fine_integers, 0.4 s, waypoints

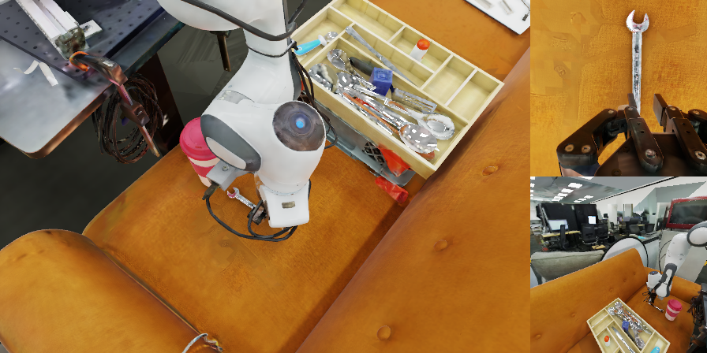R 467 -91 43, -13 1 -99, 9 100 0, 27. Camera 611 -325 730, -25 38 -89, 85 53 -1
46741,-9054,4257,-1286,-30108,-30,2652

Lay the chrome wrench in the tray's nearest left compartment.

46390,-9302,1353,-904,-30012,-15,2654
